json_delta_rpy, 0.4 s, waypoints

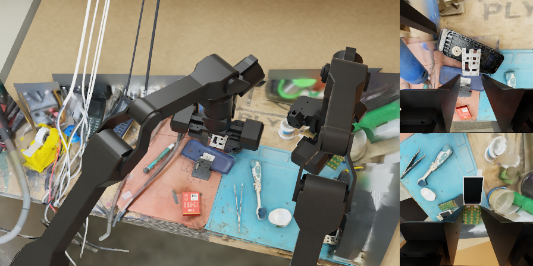R 364 -269 102, -1 0 -100, 88 -47 0, 31. L 386 -46 38, 1 0 -100, -10 -99 0, 40. Camera -366 -146 1219, 55 10 -83, 18 -98 0

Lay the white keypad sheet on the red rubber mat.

{"right": {"position": {"x": -0.1, "y": 0.0, "z": -0.2}, "rotation": {"roll": 0.0, "pitch": 0.1, "yaw": 0.0}, "grip": 0.29}, "left": {"position": {"x": 0.5, "y": -0.2, "z": -6.2}, "rotation": {"roll": 0.2, "pitch": -0.3, "yaw": 0.0}}}
